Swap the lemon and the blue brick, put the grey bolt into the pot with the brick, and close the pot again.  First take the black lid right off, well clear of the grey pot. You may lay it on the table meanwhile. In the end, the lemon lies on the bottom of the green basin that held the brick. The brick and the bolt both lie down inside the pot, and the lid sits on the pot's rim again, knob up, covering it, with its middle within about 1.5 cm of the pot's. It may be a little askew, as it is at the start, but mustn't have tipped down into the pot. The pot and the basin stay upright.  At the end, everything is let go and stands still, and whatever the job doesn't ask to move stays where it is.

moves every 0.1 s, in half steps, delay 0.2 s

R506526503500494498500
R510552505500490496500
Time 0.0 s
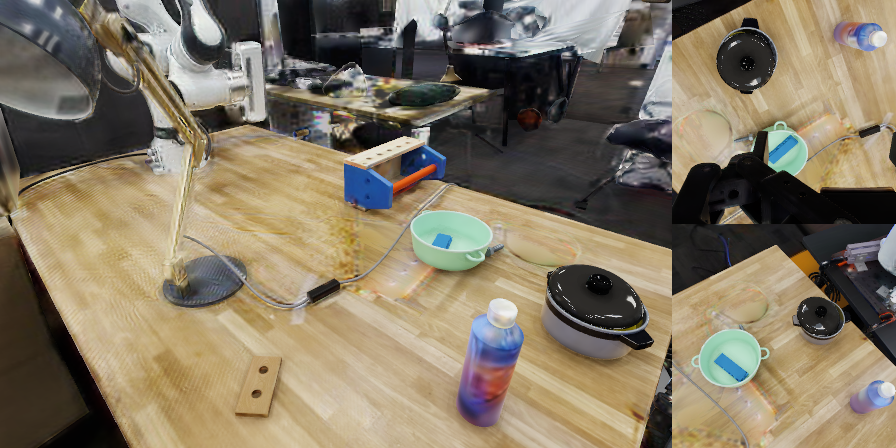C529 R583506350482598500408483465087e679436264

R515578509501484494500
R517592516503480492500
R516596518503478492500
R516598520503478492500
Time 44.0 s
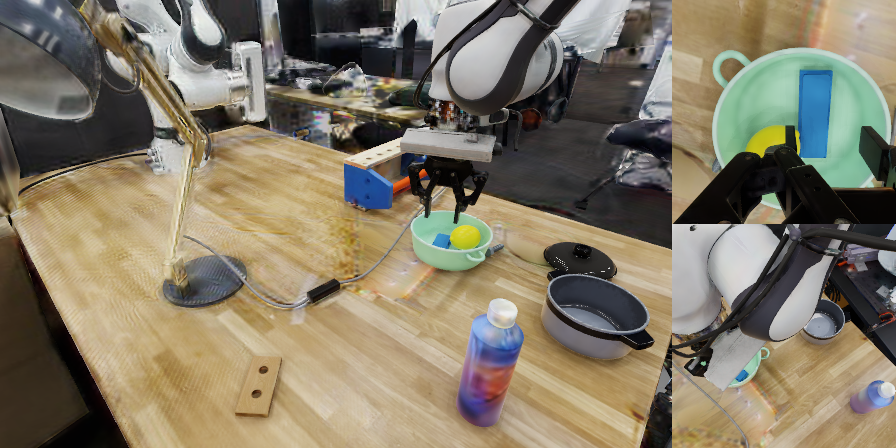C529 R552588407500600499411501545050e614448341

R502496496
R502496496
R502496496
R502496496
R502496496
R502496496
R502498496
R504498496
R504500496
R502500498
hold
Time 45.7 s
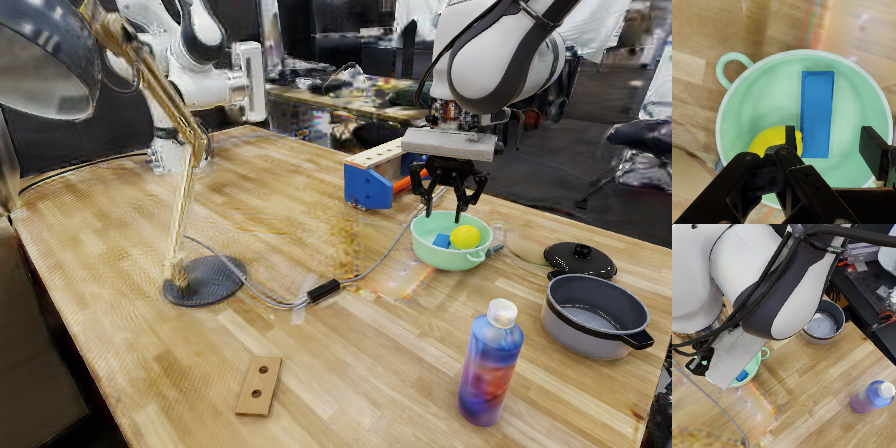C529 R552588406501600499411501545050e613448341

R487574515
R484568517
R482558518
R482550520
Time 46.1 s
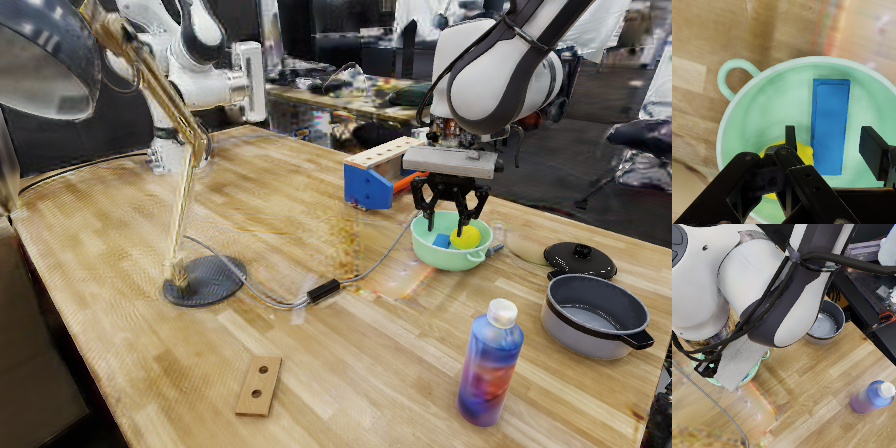C529 R554597405502600498411503545050e611451343

R480540520
R480536520
R482534518
R482536518
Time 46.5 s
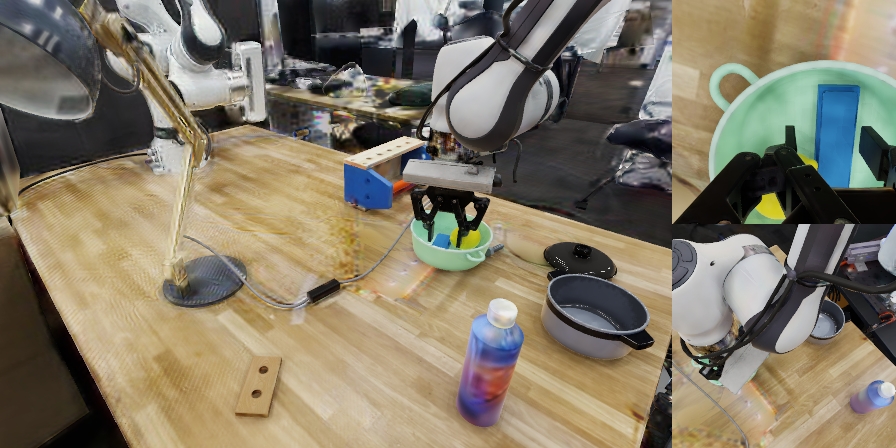C529 R554601405502600498411503545050e610454345

R482536518
R484530517
R487526515
R485522515
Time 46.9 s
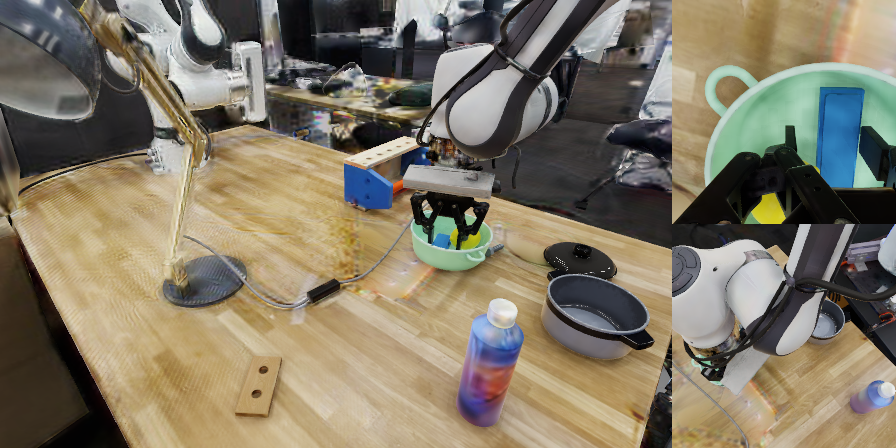C529 R554603404502600498411503545050e609455345

R485518515
R485518515
R485518515
R485518515
R485518515
R487516513
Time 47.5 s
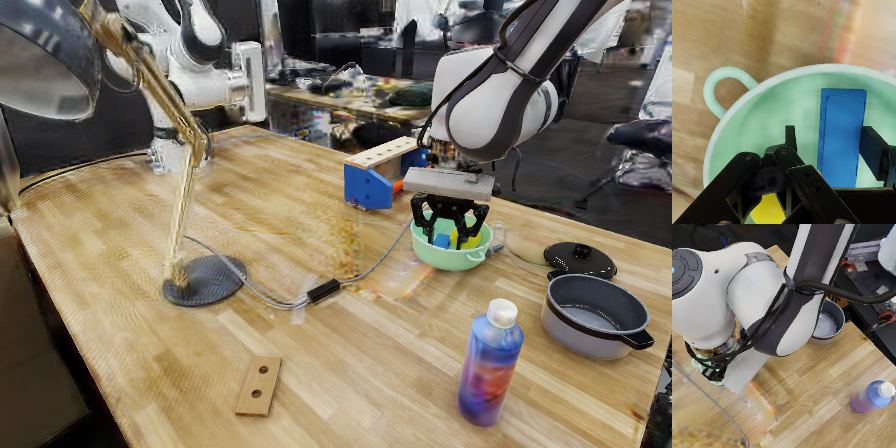C529 R554603405502600498411502545050e609456346

R489514511
R493508507
R497502506
hold
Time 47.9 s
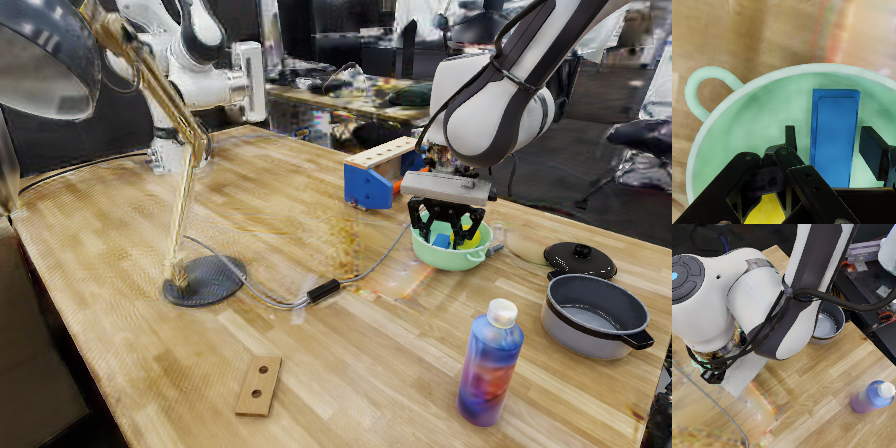C529 R552606406500600499411501545050e608457347

hold
hold
hold
hold
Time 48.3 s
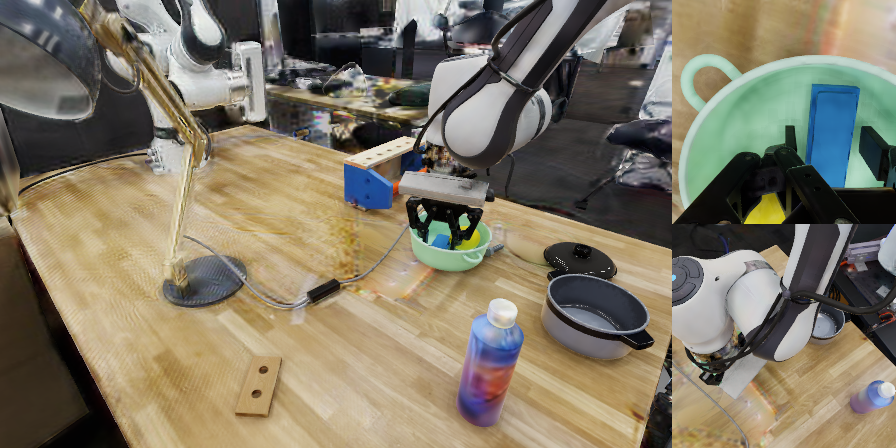C529 R552606407500600500411500545050e608458347

hold
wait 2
R500498498498500500460
R500498498498500500460
R500498498498500500460
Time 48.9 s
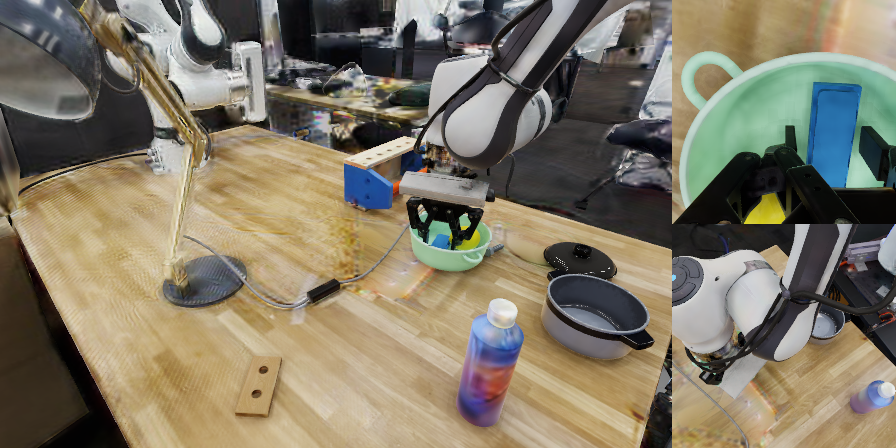C529 R552606407500600500411501545047e608458347

R500498498498500500463
R500498498498500500468
R500498498498500500468
R502498498498498500468
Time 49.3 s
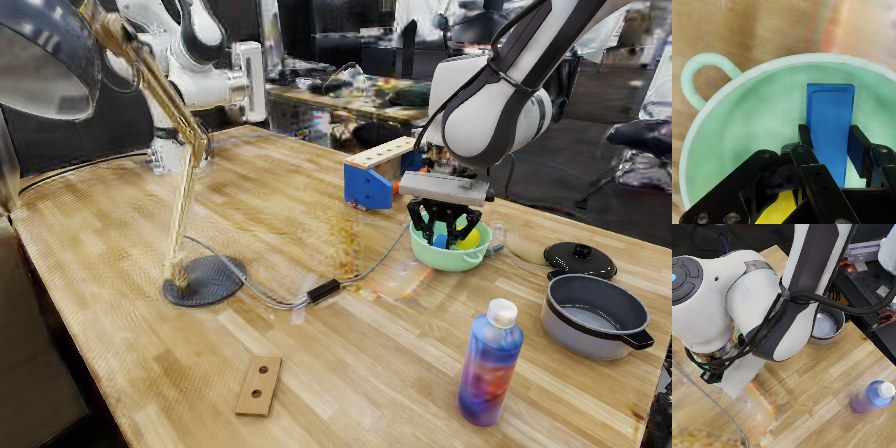C529 R552606407500600500411500546032e608458347

hold
hold
hold
hold
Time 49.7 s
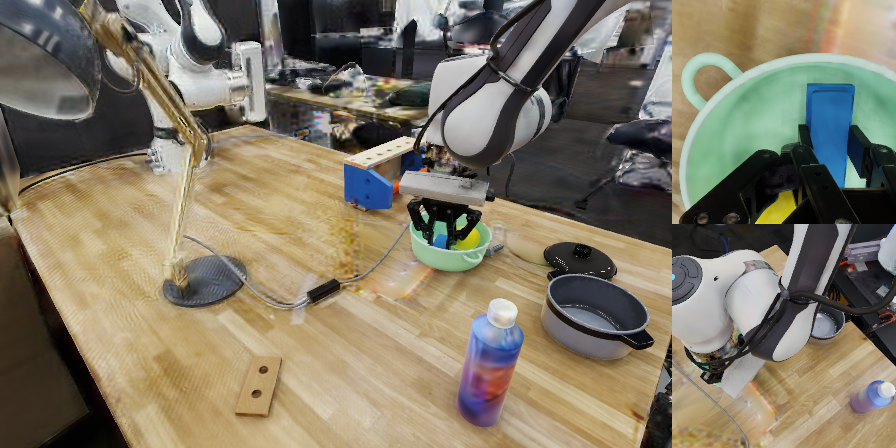C529 R552606406500600499411501545032e608458347

R511474495
R521448490
R523406490
R525372488
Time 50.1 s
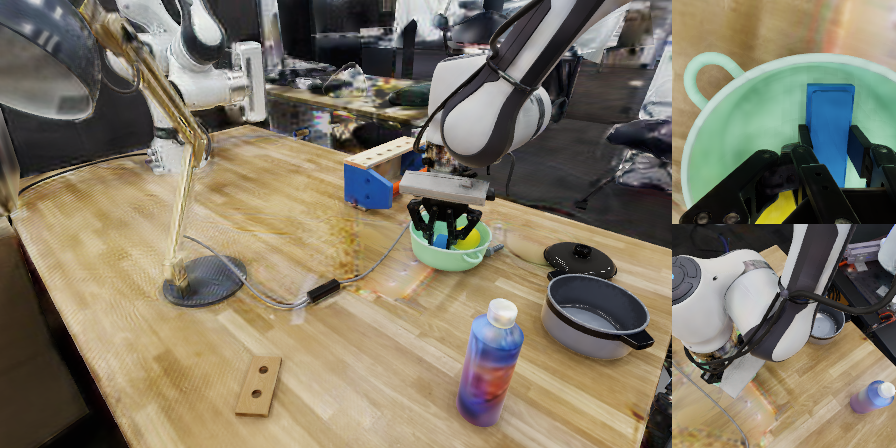C529 R553603407501600499411501545032e610455345

R542364464500508500490
R558372439502514500490
R572410416502520500490
R579444403502524500490
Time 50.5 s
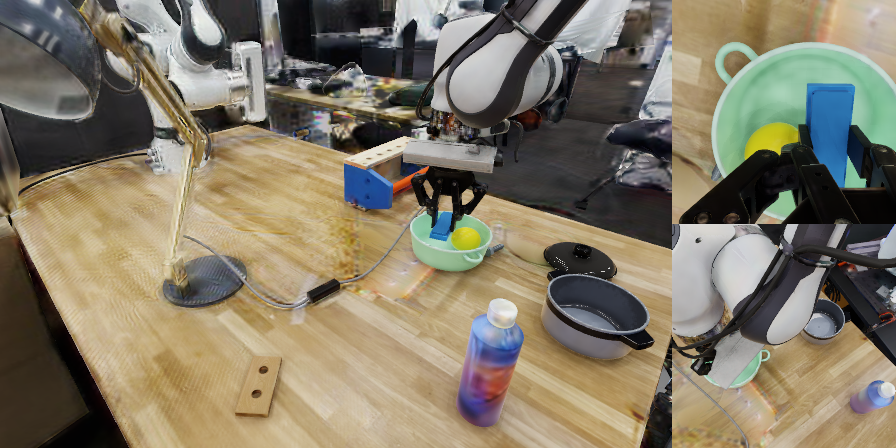C529 R555586405500600498412501547032e616446339

R578468399502526498490
R573482402504528500490
R569488408506528503490
R564490412506528503490
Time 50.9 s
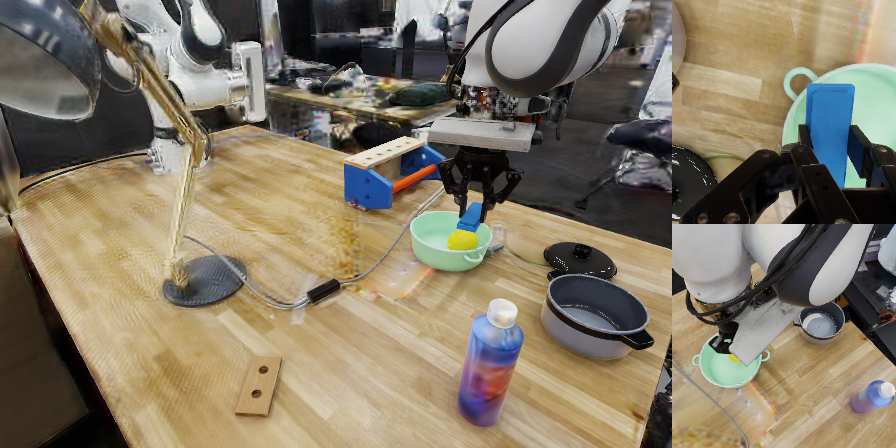C529 R565581391502600496417504556031e623437330

R564490414508528503490
R564488414508528505490
R562488415508528505490
R564486416508528505490
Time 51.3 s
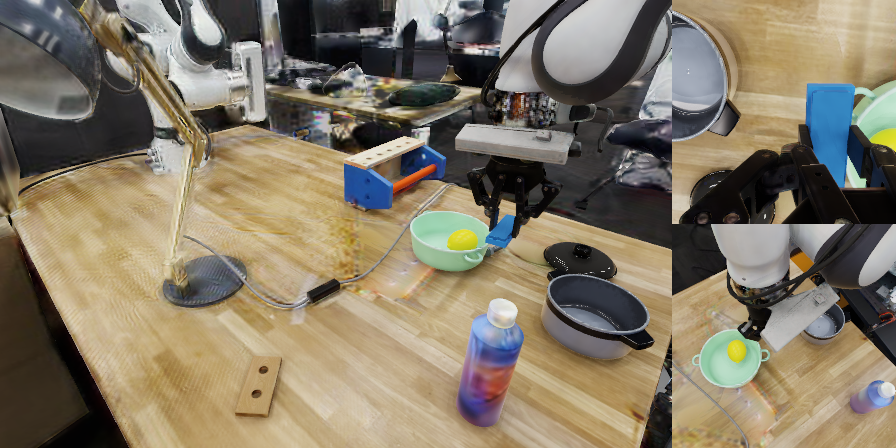C529 R573582381502600496424504564031e627432324

R562486415508528505490
R560486417508528505490
R557490421508526505490
R553494429508524505490
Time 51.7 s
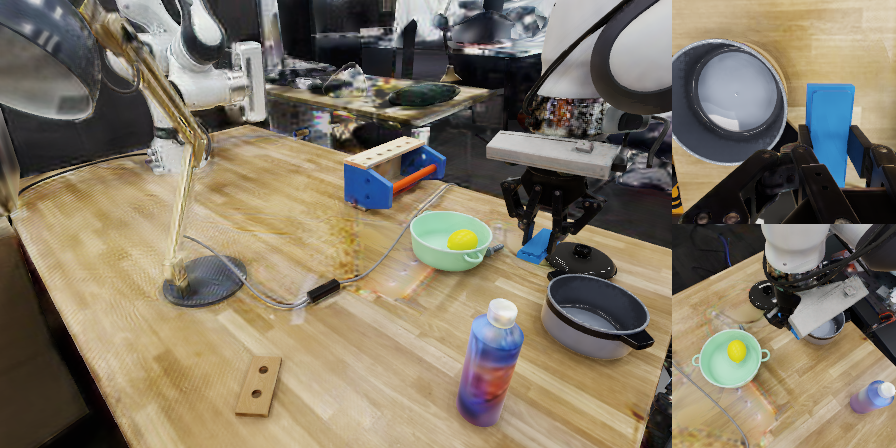C529 R583582368502600496433505574031e634428317

R546496438510520505490
R537496447510518505490
R526496462510512505490
R517500471508510505490
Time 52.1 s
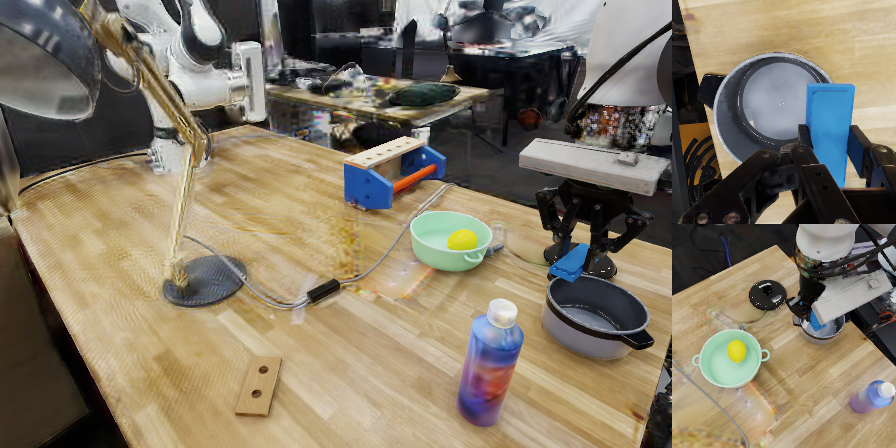C529 R589582359502600496440505580031e639426312

R512504479508508505490
R508508481508508505490
R508510483508506503490
R506510482508506503490
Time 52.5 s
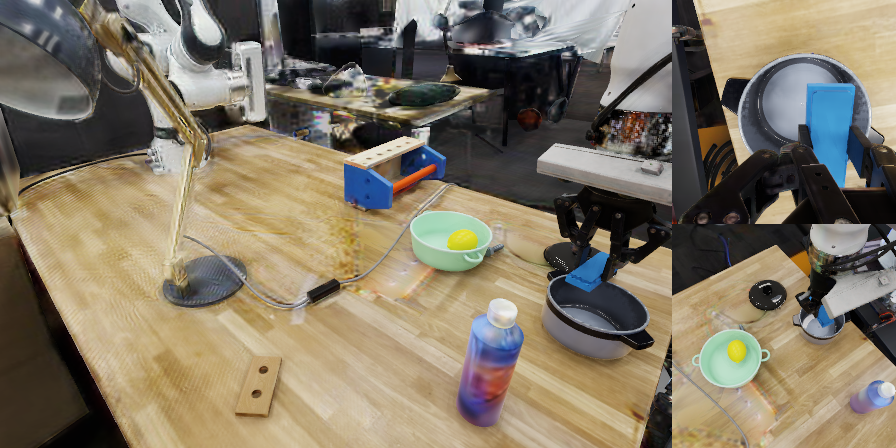C529 R592583356502600496443504582031e641426311

R504512482508506503490
R503512484508506505490
R501510488508504503490
R499508492506502503490
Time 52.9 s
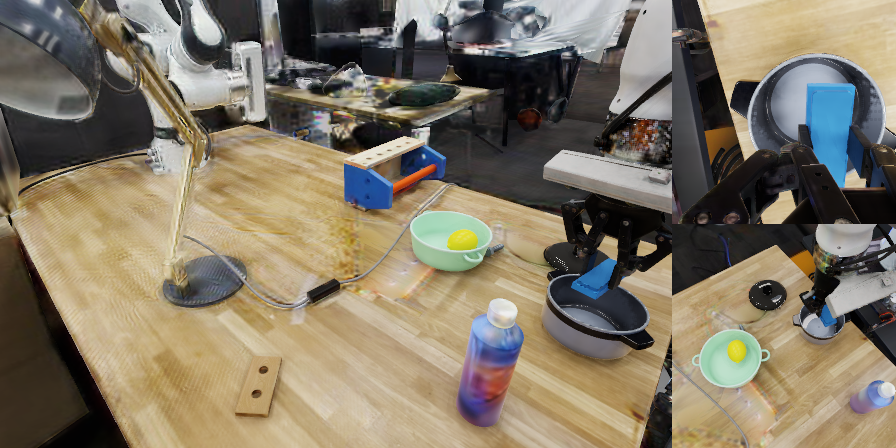C529 R593584354502600496445504583031e640426311

R497506494506502503490
R496504496506502503490
R496504496506502503490
R496504496506502503490
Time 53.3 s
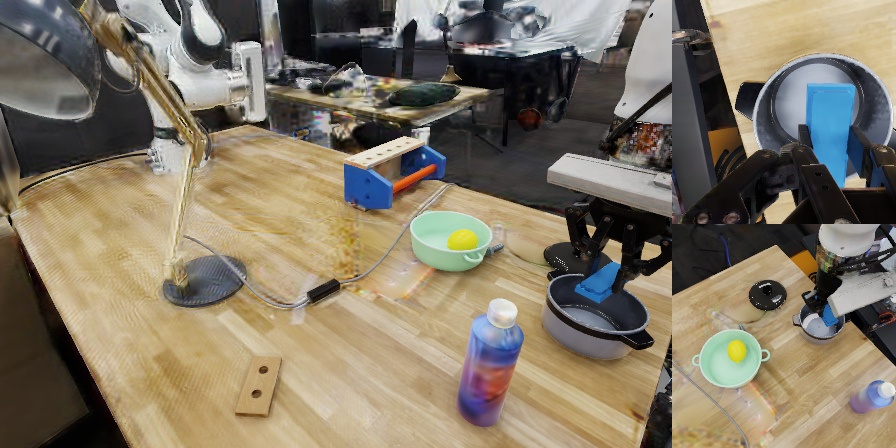C529 R594585354502600497445504583031e640426311

R496504496506500503490
R498504498
hold
hold
